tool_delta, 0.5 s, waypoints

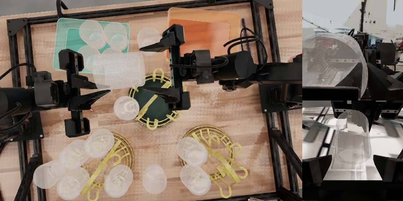R -7 447 87, -91 -42 -7, 8 -1 -100, 78. L -95 453 44, 96 -26 11, 11 -1 -99, 4. Camera 799, 1 100 4, 100 -1 0

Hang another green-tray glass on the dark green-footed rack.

R506500511501499500501 L500500500500500500496
